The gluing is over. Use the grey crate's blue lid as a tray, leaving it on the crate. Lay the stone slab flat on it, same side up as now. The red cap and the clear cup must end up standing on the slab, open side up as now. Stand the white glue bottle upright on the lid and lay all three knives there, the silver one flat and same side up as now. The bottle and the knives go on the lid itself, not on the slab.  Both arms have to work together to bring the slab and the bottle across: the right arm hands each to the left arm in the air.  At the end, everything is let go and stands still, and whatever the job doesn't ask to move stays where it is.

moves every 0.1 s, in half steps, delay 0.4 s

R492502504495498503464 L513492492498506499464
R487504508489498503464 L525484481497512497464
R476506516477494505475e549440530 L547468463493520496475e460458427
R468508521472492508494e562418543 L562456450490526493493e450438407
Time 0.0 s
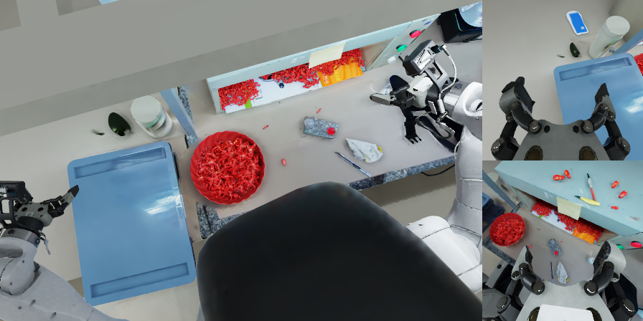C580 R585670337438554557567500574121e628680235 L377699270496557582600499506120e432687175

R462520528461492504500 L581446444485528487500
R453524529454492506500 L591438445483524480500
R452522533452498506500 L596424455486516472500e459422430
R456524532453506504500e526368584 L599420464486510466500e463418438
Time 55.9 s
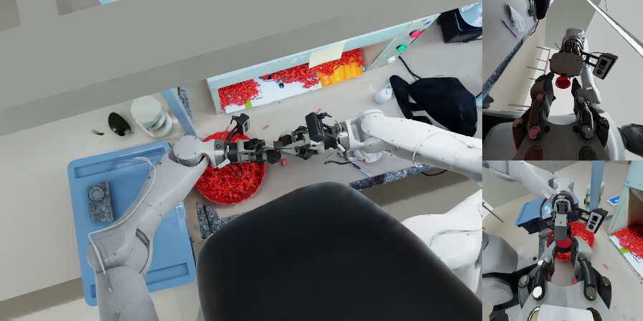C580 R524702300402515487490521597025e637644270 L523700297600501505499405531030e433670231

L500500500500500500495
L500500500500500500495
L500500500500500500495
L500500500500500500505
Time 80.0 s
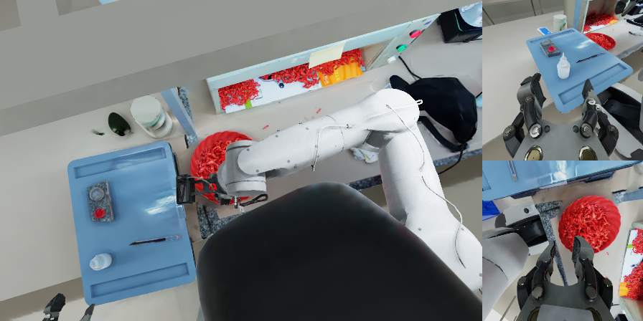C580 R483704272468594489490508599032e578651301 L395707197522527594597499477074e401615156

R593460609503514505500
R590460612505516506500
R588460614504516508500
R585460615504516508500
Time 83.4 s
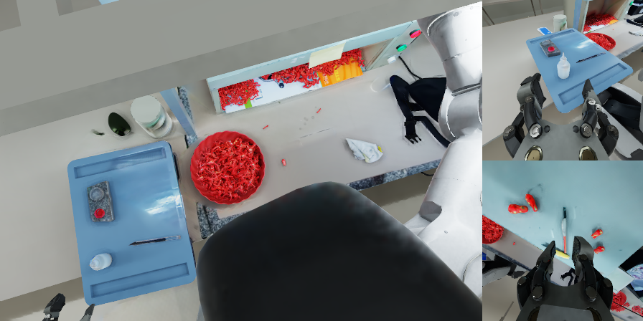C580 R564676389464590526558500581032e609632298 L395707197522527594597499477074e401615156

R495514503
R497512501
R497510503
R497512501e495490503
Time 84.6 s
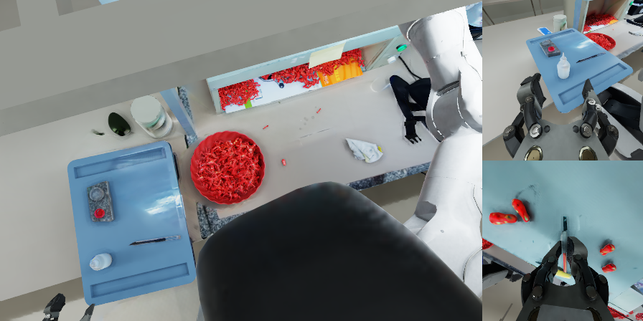C580 R560688392464590525558500582010e605633300 L395707197522527594597499477074e401615156

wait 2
R497488501
R495474503
R492464506
R491464508
R494478505
R497490501
hold
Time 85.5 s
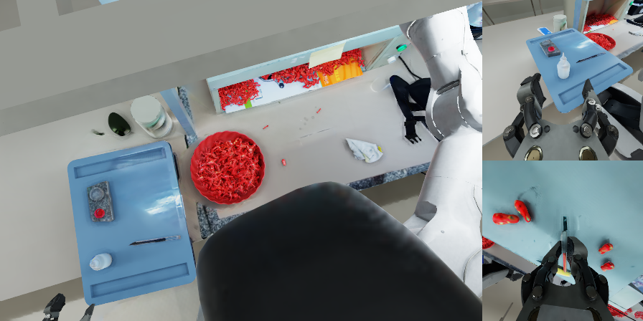C580 R560685392465590525558500582010e604633300 L395707197522527594597499477074e401615156

hold
hold
hold
hold
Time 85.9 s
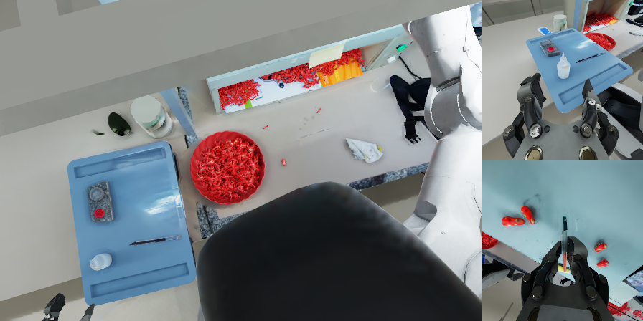C580 R559682393465590525558500582010e603631301 L395707197522527594597499477074e401615156

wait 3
R488494492500496500492
R478492485500492500492
R456486467502484501492
R441482454504480501492
R421482433504474501492
R411488417502470501492
R407496403502468501492
R408502400502472501492
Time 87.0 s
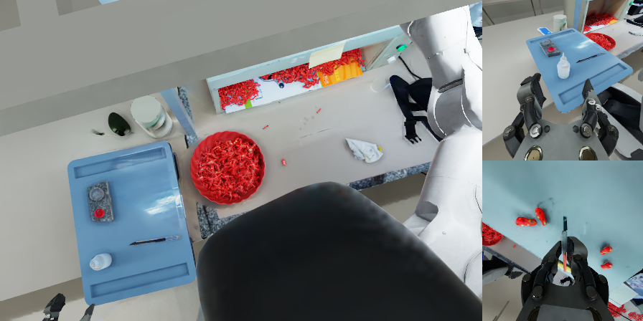C580 R553679388462590523552499586010e605631300 L395707197522527594597499477074e401615156

R410510394500474500492
R408514391500474500492
R411520390501476498492
R413524391501478498492
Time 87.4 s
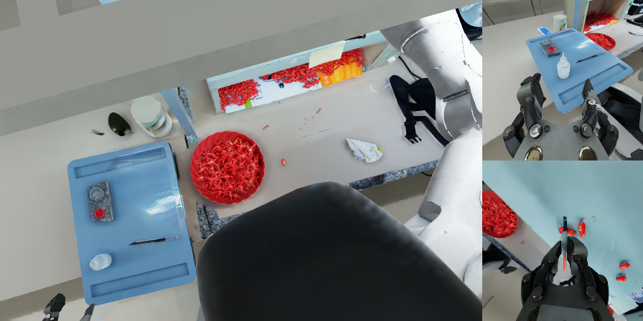C580 R535677371458589517534498594010e609632298 L395707197522527594597499477074e401615156

R412526388501478498492
R414528389501480498492
R414532387499480497492
R414534387498482499492
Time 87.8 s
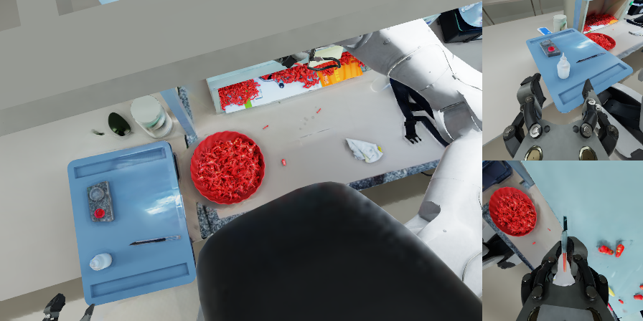C580 R517679350456589511519498598010e609633298 L395707197522527594597499477074e401615156

R414536387498482499492
R416538387499482497492
R414540387499484497492
R414540387500484500492
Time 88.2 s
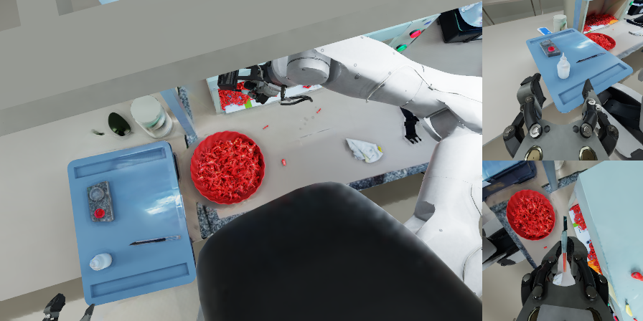C580 R501684329456590505507498600010e603635300 L395707197522527594597499477074e401615156

R415542385498486499492
R414544387498486499492
R412546388498486499492
R411548390499488497492
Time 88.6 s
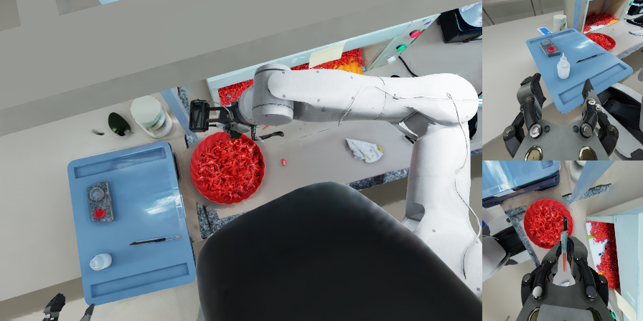C580 R484691308456590501498498600010e590639303 L395707197522527594597499477074e401615156

R410548392499488497492
R408548391498490499492e389540465
R407550397498492499492e393544454
R405552396496492499492
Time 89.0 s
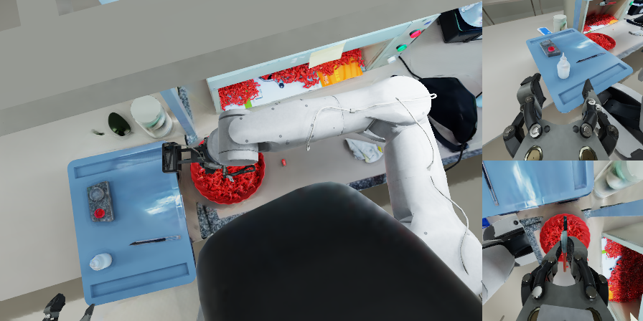C580 R468700287457590497490499600010e572644303 L395707197522527594597499477074e401615156

R407550410497494501492
R408548419
R423540438
R436532450
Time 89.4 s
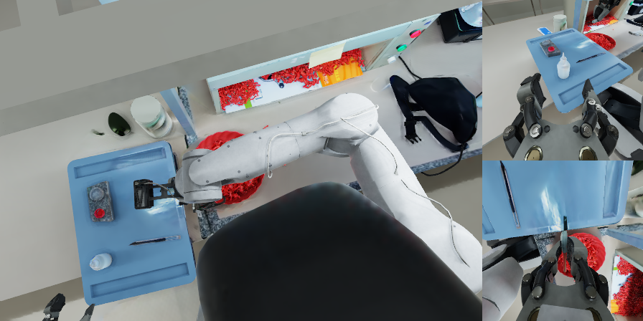C580 R450709268458591494485500599010e551650297 L395707197522527594597499477074e401615156

R458536472
R478544483e485530468
R494540494e498530480
R500530494
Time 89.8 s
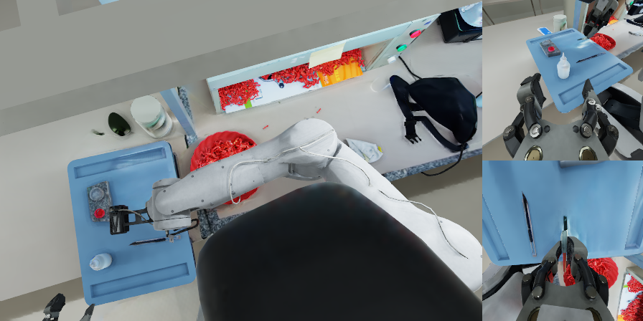C580 R434717255458590492483500599010e535655286 L395707197522527594597499477074e401615156

R499518497
R499516497
R499508497499498502524
R499506497500498500524
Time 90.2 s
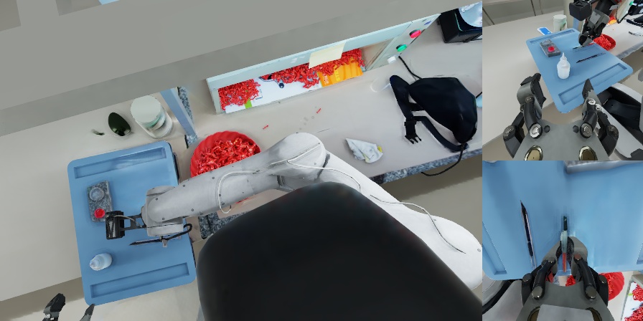C580 R430724252458590493483500599010e531659280 L395707197522527594597499477074e401615156

R500504500500500500519
R501502498
hold
hold
